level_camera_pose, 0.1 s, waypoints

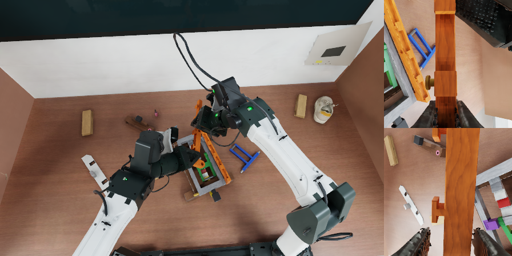R 18 601 340, -56 79 27, 80 59 -8, 34. L 4 600 233, 73 53 43, 59 -80 -2, 14. Camera 865, -1 88 48, 100 1 0
R505650335444579527580559492034 L501650308573553543559420498014

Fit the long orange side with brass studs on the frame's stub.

R506648334444578527580559493034 L501650309573553544559420498000
